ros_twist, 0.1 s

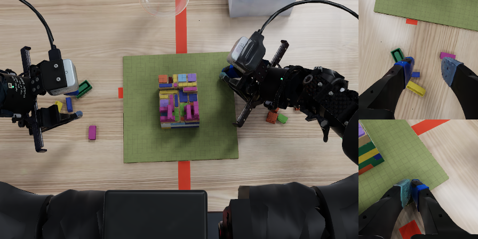R 317 -77 13, 42 67 -62, 85 -53 0, 0. L 256 169 58, 13 -60 -79, -98 -19 -1, 33. Camera -15 -2 849, 29 1 -96, -3 -100 -1

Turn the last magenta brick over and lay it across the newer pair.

right_twist: {linear: {x: 0.000, y: 0.000, z: 0.000}, angular: {x: 0.00, y: 0.00, z: 0.00}}
right_gripper: {position: 0.000}
left_twist: {linear: {x: -0.094, y: 0.025, z: -0.019}, angular: {x: -0.67, y: 0.01, z: -0.65}}
left_gripper: {position: 0.034}
